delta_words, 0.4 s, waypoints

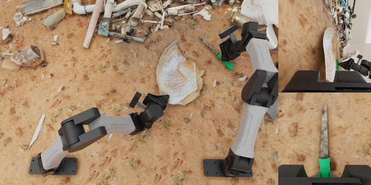R 448 886 568, -27 88 39, 82 0 58, 23. L 126 861 339, 37 32 87, 33 -92 20, 4. Camera 910, -1 92 39, 100 1 0

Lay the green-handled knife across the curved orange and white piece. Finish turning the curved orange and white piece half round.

R left 37 up 100 near 61 ccw 11 tipright 1 close 23 L left 21 up 36 near 13 tipaway 4 cw 11 tipright 2 close 4
